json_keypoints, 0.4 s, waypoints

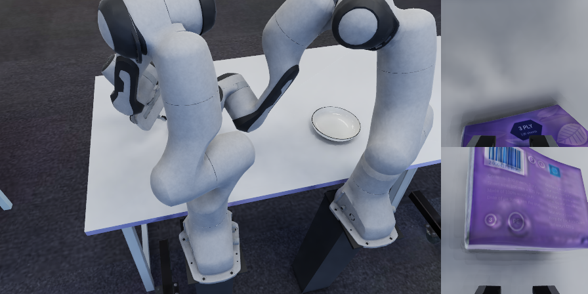R 342 199 67, 47 0 -88, 71 -59 37, 22. L 445 330 65, 0 -52 -85, 72 -59 36, 23. Camera -426 304 827, 65 -14 -75, -21 -98 0
{"right": {"points": [286.1, 198.6, 173.4, 327.2, 211.4, 59.5, 356.9, 186.7, 75.0]}, "left": {"points": [445.3, 392.3, 167.2, 460.5, 317.0, 72.5, 429.8, 342.1, 57.2]}}

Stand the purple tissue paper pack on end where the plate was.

{"right": {"points": [298.7, 217.0, 153.7, 338.5, 231.6, 39.5, 368.3, 206.8, 54.3]}, "left": {"points": [440.8, 385.6, 149.4, 458.0, 312.5, 53.5, 428.0, 337.8, 38.1]}}
